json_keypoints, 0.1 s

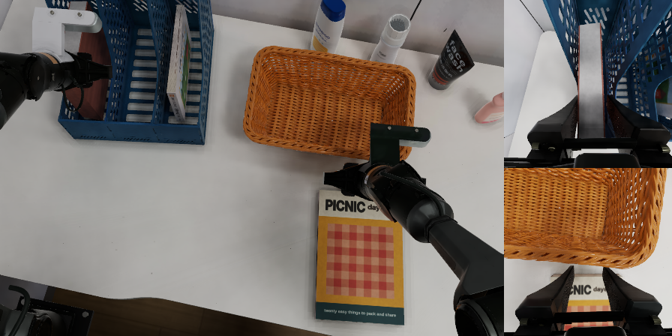R 365 -162 55, 36 5 -93, 13 -99 0, 46. L 433 367 140, 52 9 -85, 15 -99 -1, 43. Camera 64 -18 937, 30 6 -95, 20 -98 0
{"right": {"points": [321.5, -167.5, 167.4, 360.3, -129.1, 55.5, 368.8, -195.0, 55.5]}, "left": {"points": [371.1, 356.5, 242.6, 437.7, 336.1, 140.0, 428.1, 398.1, 140.5]}}

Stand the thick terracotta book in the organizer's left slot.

{"right": {"points": [321.4, -167.6, 167.2, 360.3, -129.4, 55.3, 368.8, -194.9, 55.3]}, "left": {"points": [368.9, 357.6, 241.4, 436.4, 334.1, 139.0, 425.9, 401.9, 139.6]}}
